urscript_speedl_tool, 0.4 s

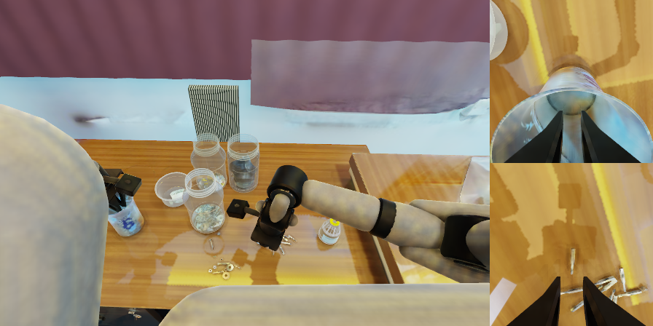R 50 589 297, -12 99 6, 41 0 91, 19. L -329 531 362, 21 98 -5, -22 -1 -98, 15. Base. Camera 628, 0 71 70, 100 0 0

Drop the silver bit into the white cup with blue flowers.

speedl(in_tool([-0.004, 0.009, 0.019, 0.00, 0.00, 0.06]), a=5) # right
rq_move(197) # right
speedl(in_tool([0.000, 0.000, 0.000, 0.00, 0.00, 0.00]), a=5) # left
rq_move(209) # left
set_base([0.000, 0.000, 0.000])
